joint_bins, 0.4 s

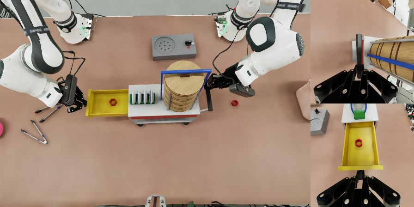R joints 26 12 -14 -125 41 134 -108, 538 -329 158, -2 41 -91, 100 3 -1, 16. L joints -65 2 45 -133 -51 136 16, 483 255 217, 0 -57 -82, 2 -82 57, 20. Camera 829 27 933, -35 -2 -94, 0 100 -2

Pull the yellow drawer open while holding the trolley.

129 128 128 128 127 128 130 11 128 129 128 128 129 128 128 13
